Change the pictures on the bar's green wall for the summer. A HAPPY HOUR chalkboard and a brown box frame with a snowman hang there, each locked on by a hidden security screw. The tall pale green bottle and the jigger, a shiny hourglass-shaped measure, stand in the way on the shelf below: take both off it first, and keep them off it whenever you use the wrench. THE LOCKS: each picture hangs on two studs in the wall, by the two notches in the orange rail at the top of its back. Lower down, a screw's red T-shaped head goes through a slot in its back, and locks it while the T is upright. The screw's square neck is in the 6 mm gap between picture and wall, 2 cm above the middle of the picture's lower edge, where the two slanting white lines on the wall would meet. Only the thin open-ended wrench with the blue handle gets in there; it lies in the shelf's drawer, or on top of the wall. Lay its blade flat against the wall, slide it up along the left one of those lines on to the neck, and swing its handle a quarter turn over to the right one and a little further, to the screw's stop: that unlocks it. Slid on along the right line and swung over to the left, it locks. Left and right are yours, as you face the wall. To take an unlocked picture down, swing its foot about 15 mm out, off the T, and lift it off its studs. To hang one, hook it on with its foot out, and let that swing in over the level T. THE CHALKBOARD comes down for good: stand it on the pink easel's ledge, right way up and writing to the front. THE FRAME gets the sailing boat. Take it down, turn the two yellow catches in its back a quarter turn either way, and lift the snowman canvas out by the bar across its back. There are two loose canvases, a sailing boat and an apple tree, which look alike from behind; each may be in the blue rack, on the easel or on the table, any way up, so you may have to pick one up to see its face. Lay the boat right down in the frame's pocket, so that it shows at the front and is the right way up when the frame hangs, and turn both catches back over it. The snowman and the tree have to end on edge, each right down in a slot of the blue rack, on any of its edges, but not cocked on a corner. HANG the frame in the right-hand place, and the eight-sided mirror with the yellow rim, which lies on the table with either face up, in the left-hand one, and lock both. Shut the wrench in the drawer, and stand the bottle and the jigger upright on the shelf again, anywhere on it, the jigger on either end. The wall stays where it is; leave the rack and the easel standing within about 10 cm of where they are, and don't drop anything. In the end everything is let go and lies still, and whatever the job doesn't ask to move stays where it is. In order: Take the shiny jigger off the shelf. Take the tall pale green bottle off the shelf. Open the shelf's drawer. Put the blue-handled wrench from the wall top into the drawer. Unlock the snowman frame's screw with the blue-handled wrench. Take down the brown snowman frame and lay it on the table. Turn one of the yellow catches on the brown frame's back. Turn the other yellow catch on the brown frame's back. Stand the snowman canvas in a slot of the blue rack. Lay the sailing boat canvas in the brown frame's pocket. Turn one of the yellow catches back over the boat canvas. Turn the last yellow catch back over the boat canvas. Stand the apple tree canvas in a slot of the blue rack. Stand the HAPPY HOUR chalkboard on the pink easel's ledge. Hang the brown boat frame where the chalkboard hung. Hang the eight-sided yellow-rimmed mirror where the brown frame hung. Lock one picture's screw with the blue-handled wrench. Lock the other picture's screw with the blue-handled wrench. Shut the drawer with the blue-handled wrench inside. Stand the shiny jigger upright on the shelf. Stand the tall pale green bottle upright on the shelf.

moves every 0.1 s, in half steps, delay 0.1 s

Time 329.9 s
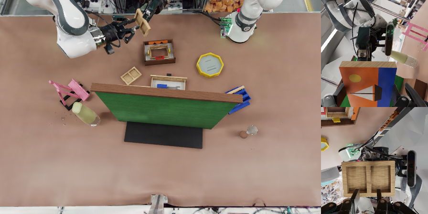C570 R467681422579521558450466580031e364591462 L471687425450495414464592516075e583600466

R506504502
R506504502
R504504502
R502504502
hold
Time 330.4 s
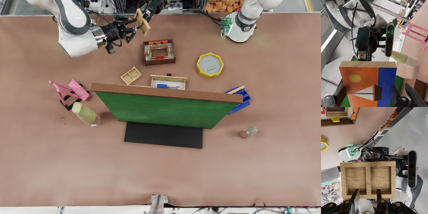C570 R468682423579521558450466580031e365591462 L471687425450495414464592516075e583600466

hold
R502502500
R504502502
R506500502
R506500504
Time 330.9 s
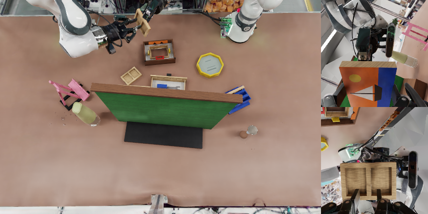C570 R468682423579521558450467580031e365591461 L471687425450495414464592516075e583600466

R506500504
R508502506
R508502506
R508502506
R508502506
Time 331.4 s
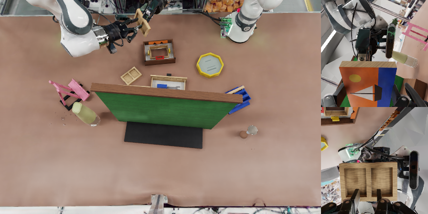C570 R469682424579521558450467580031e365591462 L471687425450495414464592516075e583600466

R508502508
R508502508
R508502508
R508502508
R510502508
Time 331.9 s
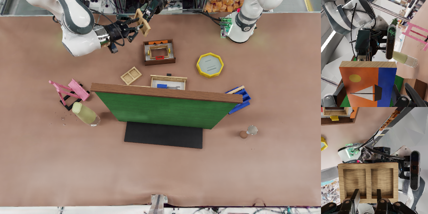C570 R471683425579521558450467580031e366591461 L471687425450495414464592516075e583600466

R510502510
R510502510
R510502510
R510502510
R508502508
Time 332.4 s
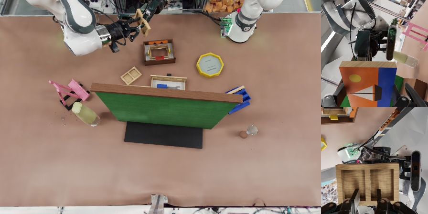C570 R472683426579521558450467580031e366591461 L471687425450495414464592516075e583600466

R506502506
R504500504
R504500504
R502500504
R502500504
R502500502498500500469
R502500502500500500469
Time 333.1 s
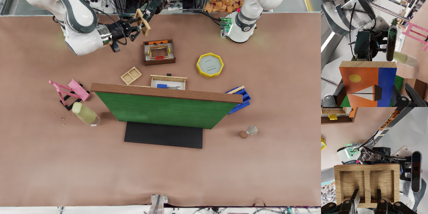C570 R473683427579521558450467580030e366591461 L471687425450495414464592516075e583600466

R500498500500500500470
R498498498500500500485
R498498500500500500491
R498498500500500500491
R498498500500500500491
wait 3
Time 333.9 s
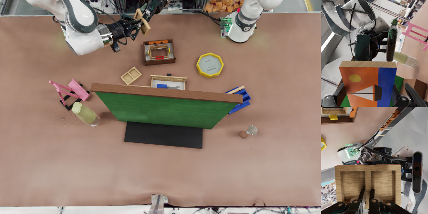C570 R473684427579521558450467580009e366591461 L470687425450495414464592516075e583600466

hold
hold
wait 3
L500502500500500500514
L500502500500500500510
L500502500500500500510
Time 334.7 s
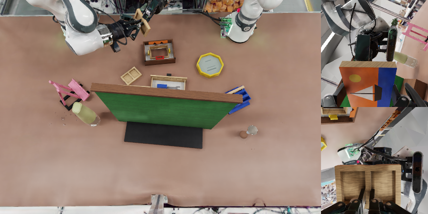C570 R473683427579521558450467580009e366591461 L470687425450495414464592516077e583600466

L500502500500500500507
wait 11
L506502510
L510502518
L516502526
L522502532
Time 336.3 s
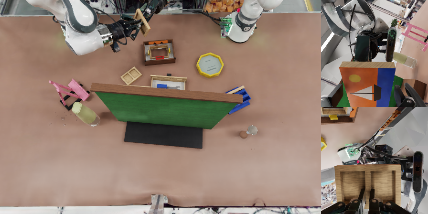C570 R473683427579521558450467580009e366591461 L470687426449496414464592517085e583600467

L528500534
L532498532
L532494530
L530494526
L528492522
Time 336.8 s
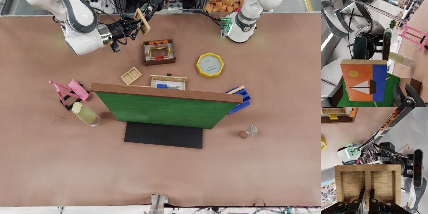C570 R473683427579521557450467580009e366591462 L472689432448497415465592517085e583600468

L528490518
L528488518
L528488518
L526488514
L524486510
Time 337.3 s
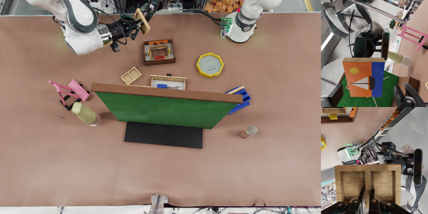C570 R473683427579521557450467580009e366591462 L474689435448497414465592517085e583600469

L522486504
L520486502
L520486502
L520486502
L516486502
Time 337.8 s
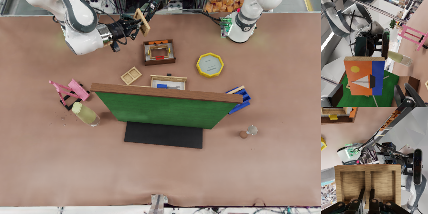C570 R473683427579521558450467580009e366591462 L475689436449496414465592517085e583600469

L512488502
L508490500
L504494496
L500498496
L498502496
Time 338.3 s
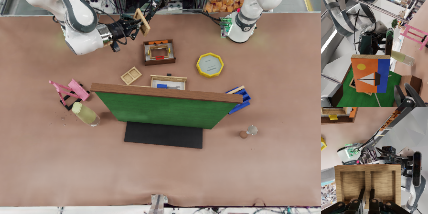C570 R473683427579521558450467580009e366591462 L477687436450495414464592516085e585599470

L496506498
L496506500
L496506502
L496506502
L496506502
L496506500
L496504500
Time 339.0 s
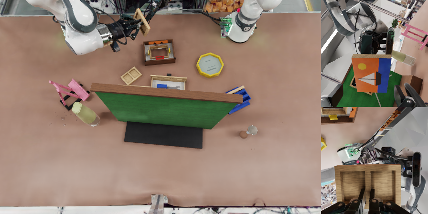C570 R473683427579521558450467580009e366591462 L477687436450495414464592516085e586599470

L496504500
L496504500
L496502500
L536496476514488504500
L574488450528478510500
L606474429538470514500
L626456417542468516500
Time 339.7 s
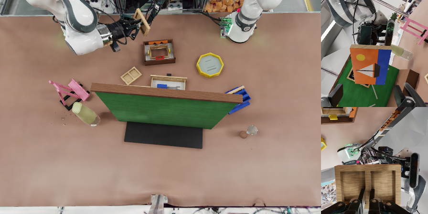C570 R473683427579521558450467580009e366591462 L482689433456502410461590521085e589598470

L637446411544468518500
L645444411544468520500
R510532508476480506491 L647448411542468520500
R522564516452460512491 L649452413542468518500
R538590518432444514491 L647456415542468516500
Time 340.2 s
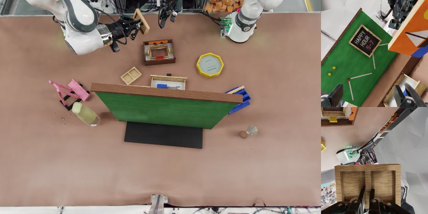C570 R471687428574529561446471579009e367591461 L506683416478529407443573537085e616591472

R558604520422436514491 L646458417542468514500e674514515
R568612520420432514491 L646458417542468514500e668524511
R570618520422430512491 L644462421542470514500
R568618518424430512491 L642464427542470514500
R566618518426430512491 L640466431542472514500
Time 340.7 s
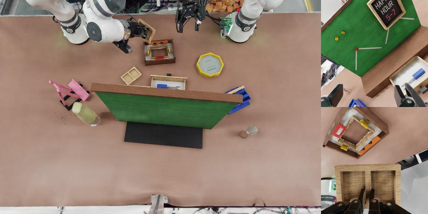C570 R476705432540571558419497559009e373592459 L531678399495554416426555540085e642593473

R566618518426428512491 L640464431542472514500
R566616522428430514491 L640466427542470516500
R566606524436438512491 L640464425542470516500
R566598528444444510491 L642464425542468514500
R560590526454452508491 L640460423542468514500
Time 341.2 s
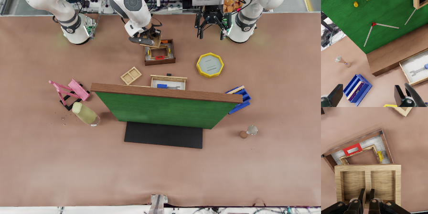C570 R482724434510596526402505518009e383595455 L555674385503577436413533536085e660600474

R554586522460456508491 L638456423542468512500
R548584520466462508491 L638454421542468512500
R546584518468464508491 L636454421542468510500
R540588516480476504491 L598462445530478506500
R534594516492484502491 L560470470516488500500
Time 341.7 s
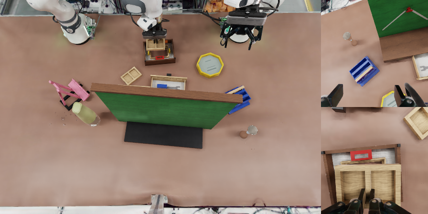C570 R487735436500600502400501496009e391599452 L576670372505591460404516525085e667604474

R528576514500490500491 L526478490506496496500
R522554510502494500491 L512484502500500492500
R522534510 L510486502500500492500
R522522512 L510486502500500492500
R522518514 L510486500500500492500
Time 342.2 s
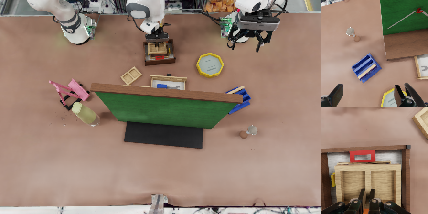C570 R488743436500600499400499492009e397603449 L581668370504593464403513522085e668605474

R520520514 L508488496
R516520514 L508494494
R512518508 L506500494
R506512502 L504502494
R502504498 L500502496
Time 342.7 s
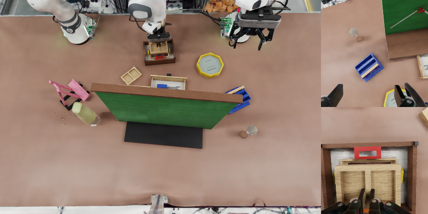C570 R490746438500600500400500491009e399604449 L582666370507593464404516522085e667604474

hold
R498494498
R498494500
R496494500
R496496500
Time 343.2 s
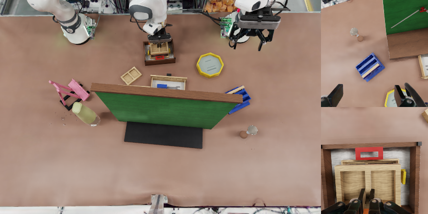C570 R491746438500600500400500491009e400605448 L582666369507593464404516522085e666603474

R496496500
R496496500
R496496500
R496496500
R496496500
R496496500
R496496500
R496496500
R496496502
R494498502
R494500502
R494500502
R494500502
R496500502
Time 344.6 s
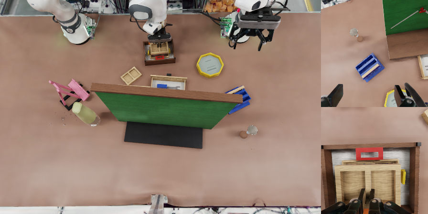C570 R491746438500600500400500491009e400605449 L582666369507593464404516522085e666603474

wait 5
R500504500
R500508498
R500512498
R500514498
R502518498
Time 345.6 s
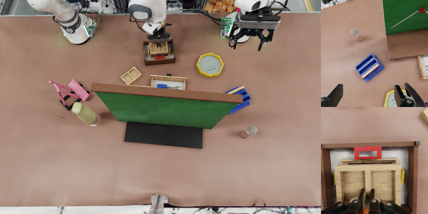C570 R490746438500600500400500491009e400604449 L582666369507593464404516522085e666603474

R504520498
R504522496
R506524496
R508526496
R512528496
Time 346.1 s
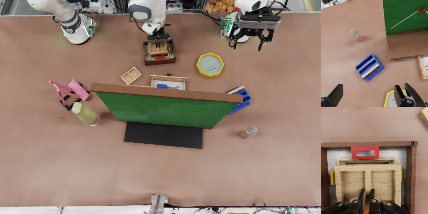C570 R489747438499600499401499490009e400604449 L582666369507593464404516522085e666603474

R514528496
R514528496
R514526496
R514526494
R516524494
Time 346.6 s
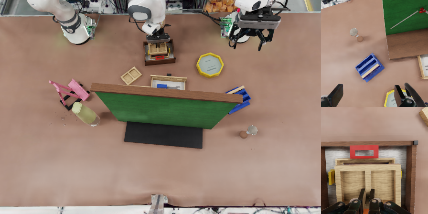C570 R488747438499600499401498489009e400605448 L582666369507593464404516522085e666604474

R516526494
R514524496
R512518498
R512512500
R512506500
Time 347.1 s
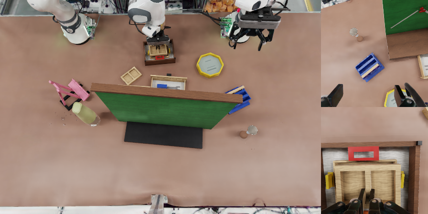C570 R489750438500600500400500490009e401606447 L582666370507593464404516522085e666604474

R512504500
R510504500
R508506500
R504506500
R502504500
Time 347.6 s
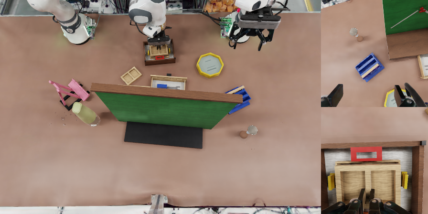C570 R490751438500600500400500491009e402607447 L582666370507593464404516522085e666604474

R500504500
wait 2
R500502500
hold
R500504500
hold
R500504500
hold
R500504500
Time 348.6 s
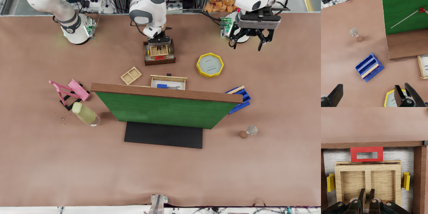C570 R490752438500600500400500491009e403607447 L582666370507593464404516522085e666604474

hold
hold
R500502500
R500502500
R500504500
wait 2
R500506500
R500506500
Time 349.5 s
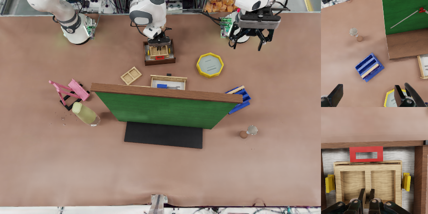C570 R490753438500600500400500491009e404608446 L582666370507593464404516522085e666604474

R500510500
R500512500
R500512500
R500514500
R500510500
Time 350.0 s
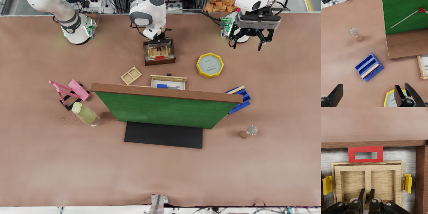C570 R490755438500600500400500491009e405609446 L582666370507593464404516522085e666604474

R500506500
R500506500
R500506500
R500506500
R500506500
R500506500
R500506500
R500506500500500500514
R500506500500500500513
R500506500500500500513
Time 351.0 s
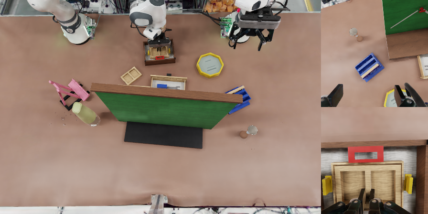C570 R490755438500600499400500491016e405609446 L581667370507593464404516522085e666604474

R500504500500500500505
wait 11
R500494500
R500484500
R500472500
R500460502
R496436502
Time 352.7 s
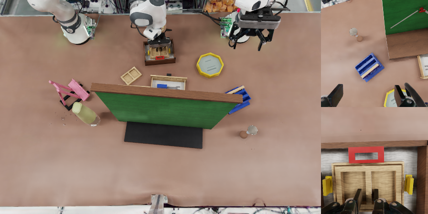C570 R491755437501600499400501491022e404608446 L581666370507593464404516522085e666604474

R492412502
R462404492502502502500
R434402480502504504500
R420416476502504504500
R406438477502504504500
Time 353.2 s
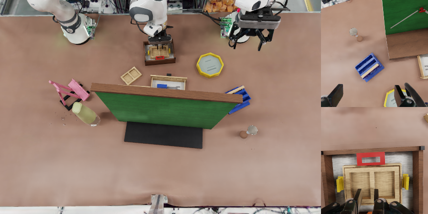C570 R490745434501600498400501494022e400605448 L581666370507593464404516522085e666604474

R406456483
R410466489504502502500
R422470494
R434470496504502500500
R450478502502500500495
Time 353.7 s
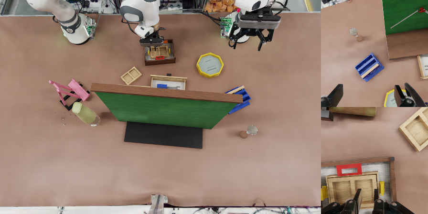C570 R481743429499600499400499497022e393601450 L581666370507593464404516522085e666604474

R462486508502498498495
R470492510502498498495
R472496510
R474500508
R476500506
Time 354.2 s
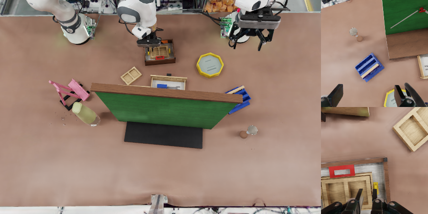C570 R478744429500600499400499498017e392600450 L581666370507593464404516522085e666604474

R478498504
R480496502
R482494502
R482494502
R484492502
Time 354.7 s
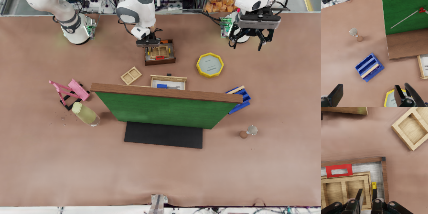C570 R477745429500600500400500498017e392600450 L582666370507593464404516522085e666604474

R488490504
R492488504
R494486504
R496486504
R496490504
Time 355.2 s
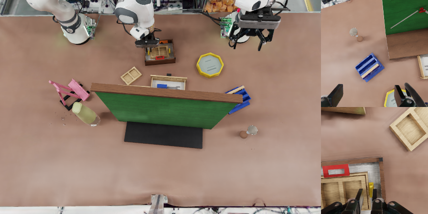C570 R475744429500600500400500497017e391599450 L582666370507593464404516522085e666604474

R496496502
hold
hold
hold
hold
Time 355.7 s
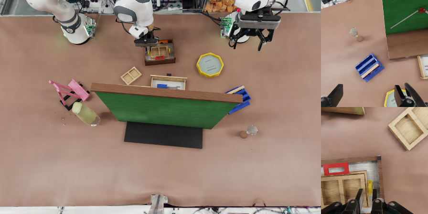C570 R474744430500600500400500497017e390599451 L582666370507593464404516522085e666604474

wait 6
R504502500
R504502500
R504502500
R504502500
R506508500
R506512500
R506512500
R506510498
R508508498
R508506496
R510504496
R510504496
R508504496
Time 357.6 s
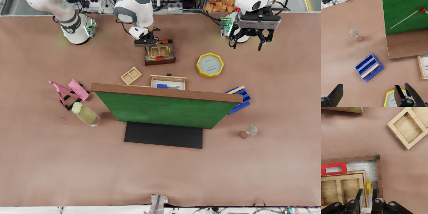C570 R474744430499600500400499497017e390599451 L582666370507593464404516522085e666604474

R506504496
R504510498
R502514498
R502516500
R502516500
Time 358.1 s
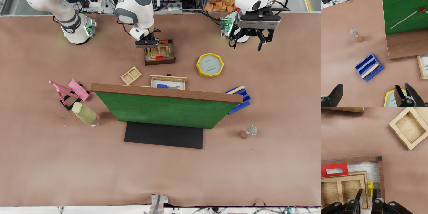C570 R475746430500600501400500498017e391600450 L582666370507593464404516522085e666604474

R502514500
R502510500
R502510500
R502508500
R502510500
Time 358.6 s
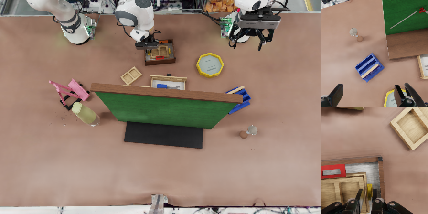C570 R475748430500600501400500497017e393601448 L582666370507593464404516522085e666604474

R502510500
R502510500
R502510500
R502506500
hold
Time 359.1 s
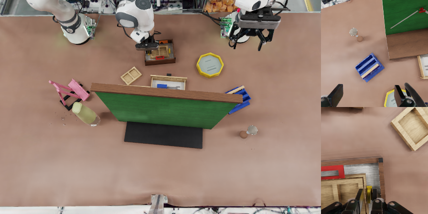C570 R475751429500600501400500496017e394602448 L582666370507593464404516522085e666604474

hold
hold
hold
hold
R498498500500500500483
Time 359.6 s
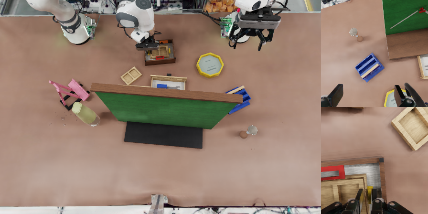C570 R475751430500600500400500497017e395602448 L582666370507593464404516522085e666604474

R498498500500500500483
R498498500500500500484
R498498500500500500495
R498498500500500500495
R498498500500500500495
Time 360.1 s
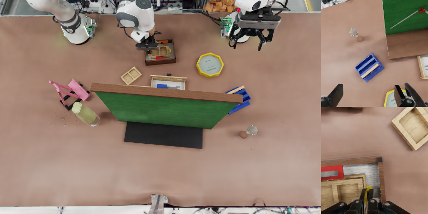C570 R475751430500600500400500497005e395602448 L582666370507593464404516522085e666604474

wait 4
R496498500
R492498500
R492504500
R492508500
R494508500500484500495
R494508500500468500495
R496508500500454500495
R496508502500448500495
R498508502502446500495
R498508504502444500495
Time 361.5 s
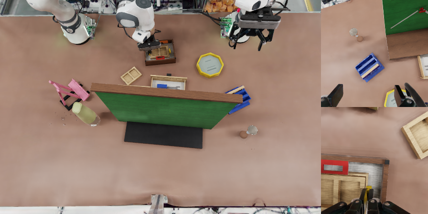C570 R476751429500600499403500478005e395602447 L582666370507593464404516522085e666604474

R498508504502444500495
R500508504502442500495
R500508506502442502495
R500508506502442502495
R502508506504444502495
